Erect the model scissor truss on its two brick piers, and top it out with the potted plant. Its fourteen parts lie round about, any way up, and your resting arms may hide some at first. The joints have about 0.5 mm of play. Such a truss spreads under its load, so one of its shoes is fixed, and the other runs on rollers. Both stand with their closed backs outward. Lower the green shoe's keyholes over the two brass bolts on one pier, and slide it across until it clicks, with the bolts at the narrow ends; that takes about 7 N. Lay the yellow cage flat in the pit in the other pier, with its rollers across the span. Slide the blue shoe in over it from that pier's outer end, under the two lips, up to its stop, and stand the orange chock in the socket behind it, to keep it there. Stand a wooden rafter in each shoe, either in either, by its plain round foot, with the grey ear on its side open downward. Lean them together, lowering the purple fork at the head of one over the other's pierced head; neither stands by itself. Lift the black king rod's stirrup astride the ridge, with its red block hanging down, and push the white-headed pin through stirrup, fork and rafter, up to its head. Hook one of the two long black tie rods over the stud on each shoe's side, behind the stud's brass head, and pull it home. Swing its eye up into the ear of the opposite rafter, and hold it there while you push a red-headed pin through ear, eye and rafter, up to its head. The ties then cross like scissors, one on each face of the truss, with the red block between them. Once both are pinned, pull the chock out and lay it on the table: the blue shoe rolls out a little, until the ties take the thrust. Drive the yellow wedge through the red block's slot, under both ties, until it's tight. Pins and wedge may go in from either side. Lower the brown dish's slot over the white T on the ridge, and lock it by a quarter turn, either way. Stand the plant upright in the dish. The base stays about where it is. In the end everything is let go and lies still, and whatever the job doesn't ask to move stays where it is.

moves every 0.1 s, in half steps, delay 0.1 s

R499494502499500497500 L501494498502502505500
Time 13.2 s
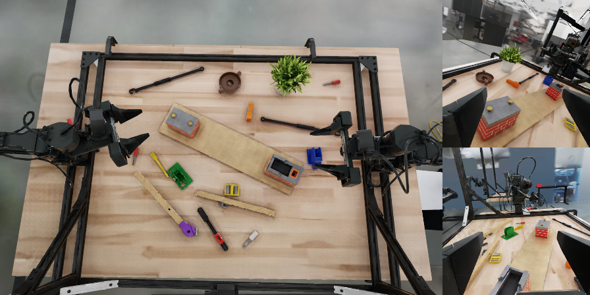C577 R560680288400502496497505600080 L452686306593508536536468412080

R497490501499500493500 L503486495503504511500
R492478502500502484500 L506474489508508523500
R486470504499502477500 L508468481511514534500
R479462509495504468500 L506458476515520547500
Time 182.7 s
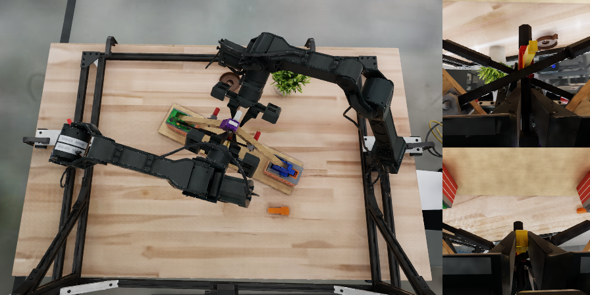C577 R513696306470572437591502458012 L510685302535551579409499541010

R499500497 L500498504
R500502500500500500490 L501500503
R499502502501502498490 L500500500
R501502503 L500500500
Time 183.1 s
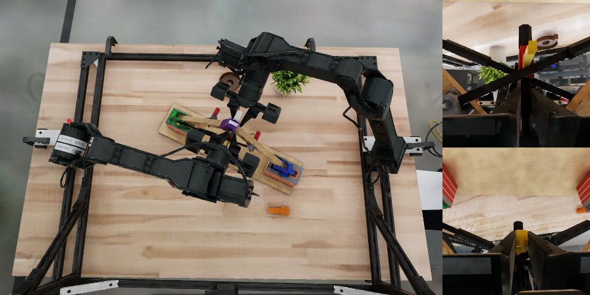C577 R513696306470572437591502458012 L510685302535551579409499541010

R501502503503500499490 L499500497500502500491
hold
hold
hold
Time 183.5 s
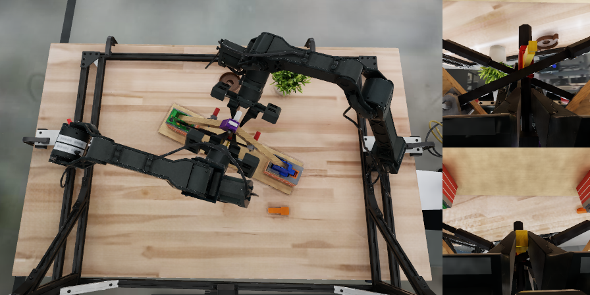C577 R513695306470572437591502458012 L510685302535551579409499541010

hold
R498498492497498501490 L501498507500498500491
R495494484495498502490 L500496513503496499491
R496496486 L501498510
R496496482496496503490 L500496513
R495494477495494502490 L499494518503496499491
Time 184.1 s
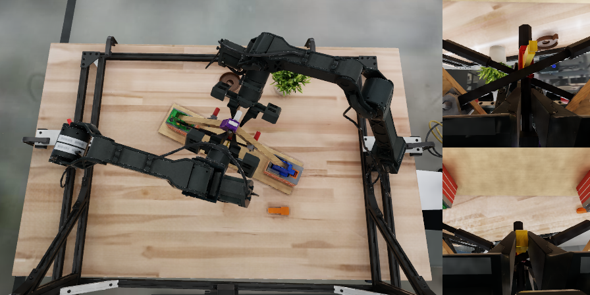C577 R513696306470572438591502458012 L510685302535551579409499541010

R495494477495496502490 L499494518503494499491
R494492474494496503490 L499494518504494497491
R494494469494494503490 L499494522504494497491
R493494471495494502490 L497494521504496497491
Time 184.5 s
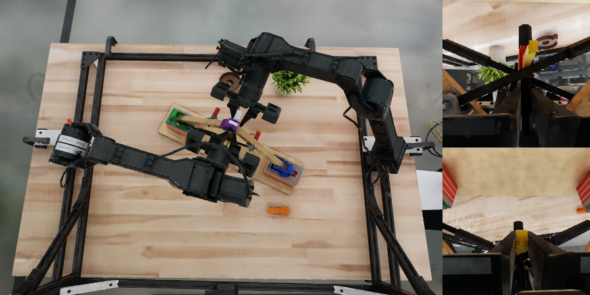C577 R513696306470572438591502458012 L510685302535551579409499541010

R494494474495494502490 L498494520
R493494476496496503490 L498496520
R496496482 L499496515
R498498483 L499496511
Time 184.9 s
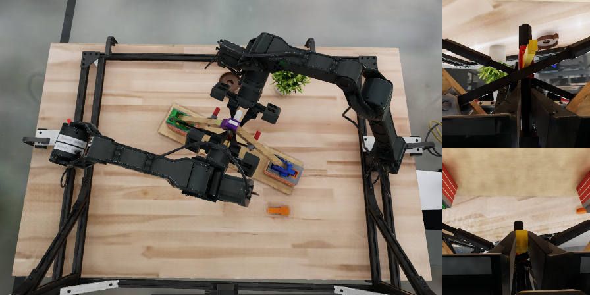C577 R513696306470572438591502459012 L510685302535551579409499541010

R498496487497498501490 L499498511500498500491
R499498490 L500498509
R499498490 L499498506
R497498494499498502490 L499498506
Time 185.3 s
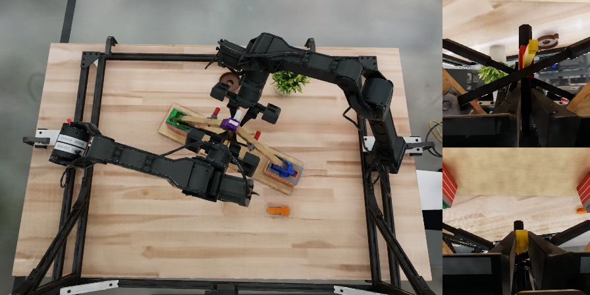C577 R513696305470572437591502459012 L510685302535551579409500541010

R498500495500500500490 L500498504502500501491
R498500495 L500498504
R499498497 L499500502
R500500500500500500490 L499500502
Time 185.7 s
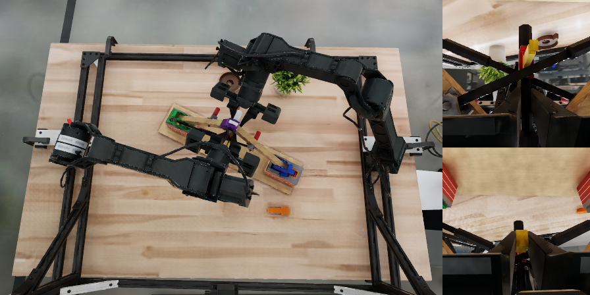C577 R513696305470572437591502459012 L510685302535550579409499541010

R499502502 L498500499498500499491
R501502503500500500490 L499500497
R501500507503502499490 L500500496
R502500505 L500498496500502500491
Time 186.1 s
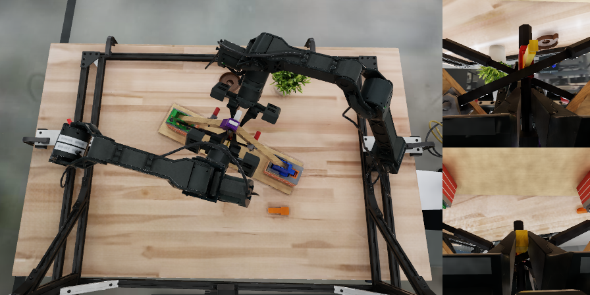C577 R513696305470572437591502459012 L510685302535550579409500541010

hold
hold
hold
hold
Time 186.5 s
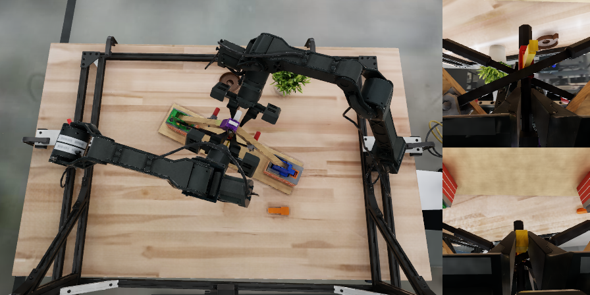C577 R512696305470572438591502459012 L510685302535550579409500541010

R501500503500500500514 L501500498500500500514
R501500503500500500511 L500500500499500502514
R500498504500500500509 L497498496500500500512
R501494503 L498496495
R506486510 L493490483
